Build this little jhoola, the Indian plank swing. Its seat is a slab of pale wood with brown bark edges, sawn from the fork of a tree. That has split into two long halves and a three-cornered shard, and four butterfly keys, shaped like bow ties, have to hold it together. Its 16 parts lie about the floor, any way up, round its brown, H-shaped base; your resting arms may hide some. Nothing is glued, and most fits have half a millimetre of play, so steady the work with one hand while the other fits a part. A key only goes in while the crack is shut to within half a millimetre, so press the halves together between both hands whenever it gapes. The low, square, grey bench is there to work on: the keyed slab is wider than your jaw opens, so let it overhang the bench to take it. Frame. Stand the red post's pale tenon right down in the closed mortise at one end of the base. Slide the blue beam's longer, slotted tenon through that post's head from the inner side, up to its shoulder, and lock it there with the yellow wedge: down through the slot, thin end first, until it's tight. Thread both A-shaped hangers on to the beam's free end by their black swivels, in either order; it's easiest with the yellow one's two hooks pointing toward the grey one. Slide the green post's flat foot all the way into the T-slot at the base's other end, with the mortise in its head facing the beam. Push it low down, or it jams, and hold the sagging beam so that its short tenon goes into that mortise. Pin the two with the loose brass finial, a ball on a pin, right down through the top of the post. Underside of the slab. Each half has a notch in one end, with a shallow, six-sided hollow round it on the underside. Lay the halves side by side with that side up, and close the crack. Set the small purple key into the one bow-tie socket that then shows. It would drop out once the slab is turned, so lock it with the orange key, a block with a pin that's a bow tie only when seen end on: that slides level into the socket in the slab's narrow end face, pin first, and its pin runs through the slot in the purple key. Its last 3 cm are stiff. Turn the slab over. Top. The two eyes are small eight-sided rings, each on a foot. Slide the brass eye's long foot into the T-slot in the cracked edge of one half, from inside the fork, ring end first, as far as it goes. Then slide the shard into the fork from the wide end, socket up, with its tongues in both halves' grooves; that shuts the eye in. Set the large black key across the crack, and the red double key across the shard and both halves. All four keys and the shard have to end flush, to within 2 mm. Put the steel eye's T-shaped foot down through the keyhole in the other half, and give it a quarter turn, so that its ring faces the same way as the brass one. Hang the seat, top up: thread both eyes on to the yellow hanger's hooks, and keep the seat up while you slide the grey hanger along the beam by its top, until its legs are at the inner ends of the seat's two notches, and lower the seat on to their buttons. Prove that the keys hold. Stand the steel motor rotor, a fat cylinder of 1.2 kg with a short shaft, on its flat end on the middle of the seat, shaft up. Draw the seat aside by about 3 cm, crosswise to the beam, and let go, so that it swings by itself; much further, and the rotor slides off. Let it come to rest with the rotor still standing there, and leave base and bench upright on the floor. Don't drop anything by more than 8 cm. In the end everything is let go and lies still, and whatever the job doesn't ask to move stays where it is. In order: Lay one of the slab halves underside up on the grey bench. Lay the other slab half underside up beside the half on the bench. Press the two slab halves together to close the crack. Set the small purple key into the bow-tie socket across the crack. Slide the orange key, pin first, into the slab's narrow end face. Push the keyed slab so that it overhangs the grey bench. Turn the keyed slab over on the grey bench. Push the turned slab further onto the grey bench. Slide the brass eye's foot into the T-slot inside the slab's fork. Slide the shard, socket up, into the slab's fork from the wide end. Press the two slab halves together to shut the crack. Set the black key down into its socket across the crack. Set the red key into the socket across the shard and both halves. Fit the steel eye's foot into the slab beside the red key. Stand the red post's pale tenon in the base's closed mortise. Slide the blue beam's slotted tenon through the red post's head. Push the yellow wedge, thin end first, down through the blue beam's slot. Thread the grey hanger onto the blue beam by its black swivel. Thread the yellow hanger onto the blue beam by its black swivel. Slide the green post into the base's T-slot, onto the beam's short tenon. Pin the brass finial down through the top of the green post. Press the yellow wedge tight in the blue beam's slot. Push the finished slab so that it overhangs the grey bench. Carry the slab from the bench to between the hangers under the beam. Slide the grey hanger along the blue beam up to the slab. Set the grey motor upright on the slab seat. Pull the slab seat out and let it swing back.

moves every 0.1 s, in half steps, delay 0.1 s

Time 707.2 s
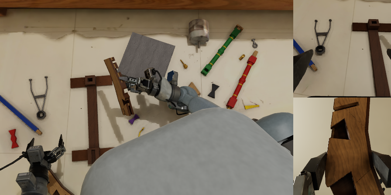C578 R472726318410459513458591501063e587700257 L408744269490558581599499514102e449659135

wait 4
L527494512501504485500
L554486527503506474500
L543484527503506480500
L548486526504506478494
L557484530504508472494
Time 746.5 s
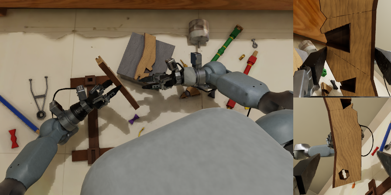C578 R492732315403486481478582553084e610685276 L476726316580485559535432435065e400677208

R482500497500498504500
R488500498
R494500500e500496511
Re505494510
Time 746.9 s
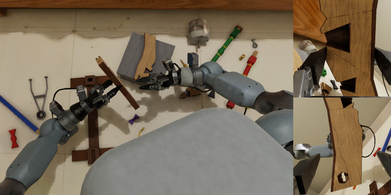C578 R490732314403484480476582553084e607687277 L476726316580485559535432435065e400677208

hold
hold
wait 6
R478498496502502501493
R458494493502502501493
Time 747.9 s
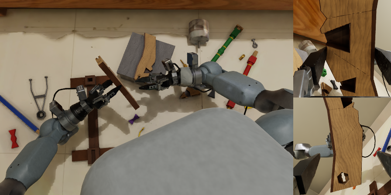C578 R489732315403485480476581553083e607686278 L476726316580485559535432435065e400677208

R459490489501500503495
R467490490
R471494491
R472492490
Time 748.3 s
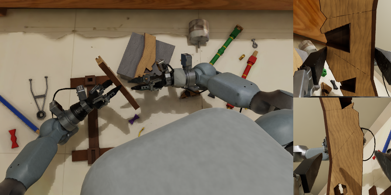C578 R482731314403485481477581554078e605688278 L476726316580485559535432435065e400677208

R478496492
R481496493
R483496494
R484496492
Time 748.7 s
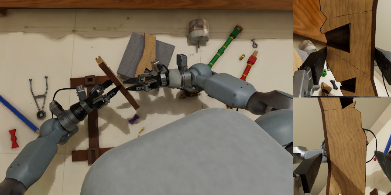C578 R478731313403484481476581554078e603689277 L476726316580485559535432435065e400677208

R484496492
R482496491
R488498493
R493498495500500500491
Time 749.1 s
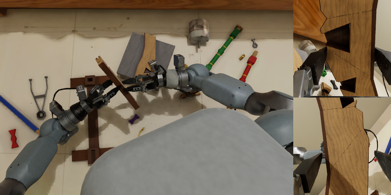C578 R475730312403484481476581554078e602689277 L476726316580485559535432435065e400677208

R497500497500500500491
R500498496500500500494
R500500496
R500500496
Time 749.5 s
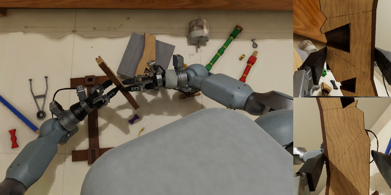C578 R475730312403484481477581554070e602690277 L476726316580485559535432435065e400677208

hold
hold
R501500498500500500460
R500500500500500500460
R500500500500500500460
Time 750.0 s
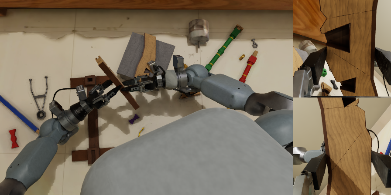C578 R475730312403484481476581554062e602690277 L475726316580485559535432435065e400677208

R500500500500500500460
R500500500500500500460
hold
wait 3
L501500498500500500514
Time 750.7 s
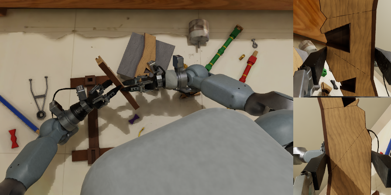C578 R475730312403484481476581554062e602690277 L475726316580485559535432435065e400677208

L501500498500500500514
L501500498500500500513
L498504499499500502505
hold
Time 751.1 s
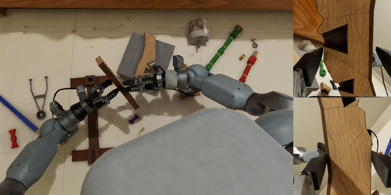C578 R475730312403485481477581554062e602690277 L476726316580484558534432435077e400676208

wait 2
L480504486
L465506474
L460512475
L477508487
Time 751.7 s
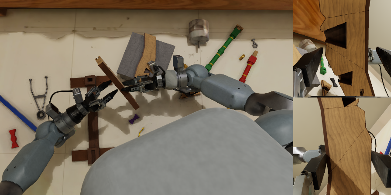C578 R475730312403485481477581554062e602690277 L472727313580485558534432435077e399675206

L483504489
L481504489
L477506487
L483506489
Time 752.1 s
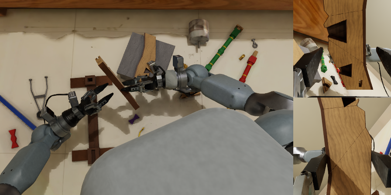C578 R475730312403485481477581554062e602690277 L468728310580485558534432435077e398674205

L485504490
L486504493
L486504493
L486504493
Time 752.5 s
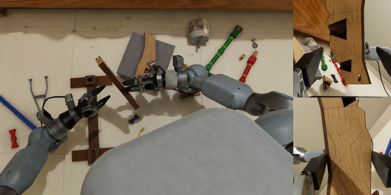C578 R475730312403485481477581554062e602690277 L465728308580485558534432435077e398674204

L489502494
L494502498
hold
hold
